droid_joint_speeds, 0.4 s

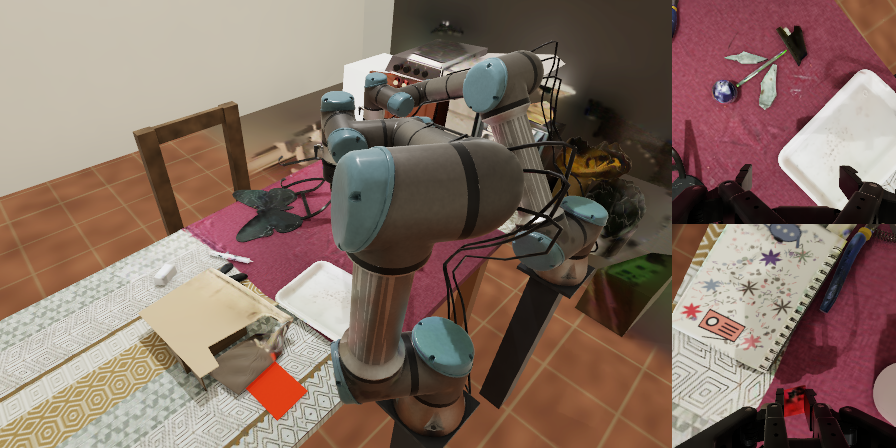R joints 83 -52 78 -116 -90 -36, 726 -265 73, 1 0 -100, -48 88 -1, 23. L joints 56 -95 113 -108 -90 -88, 434 173 207, -1 0 -100, -81 59 1, 88. Camera -199 759 875, 57 -52 -63, -67 -74 0

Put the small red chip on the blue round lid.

[0.00, 0.00, 0.00, 0.00, 0.00, 0.00, 1.00, 0.00, 0.00, 0.00, 0.00, 0.00, 0.00, 0.00]
